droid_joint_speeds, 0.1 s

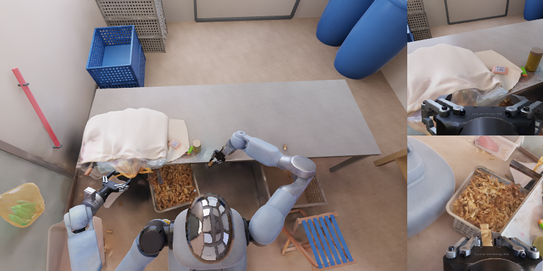R joints 20 44 -68 93 21 10 -58, 411 -43 45, -18 55 -81, 73 63 26, 18. L joints 128 -51 -110 -123 -52 35 51, 307 445 242, 76 -32 -56, -40 -92 -1, 103. Camera 9 14 1273, 45 -2 -89, -4 -100 0

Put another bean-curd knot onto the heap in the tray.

[-0.70, 0.39, 0.36, 0.40, -0.04, -0.63, 0.75, 1.00, 0.00, 0.00, 0.00, 0.00, 0.00, 0.00, 0.00, 0.00]
